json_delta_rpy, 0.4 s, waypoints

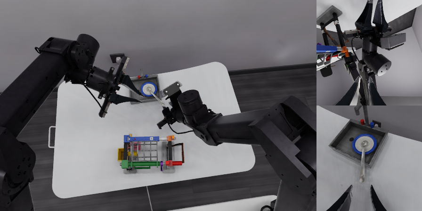R 400 -76 54, 61 40 -69, 49 -87 -8, 27. L 369 15 226, -31 -81 -50, 82 -49 29, 13. Camera 135 -7 743, 37 -5 -93, -13 -99 0

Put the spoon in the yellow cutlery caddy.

{"right": {"position": {"x": 14.2, "y": 11.0, "z": -17.7}, "rotation": {"roll": 0.2, "pitch": 0.0, "yaw": -0.2}}}
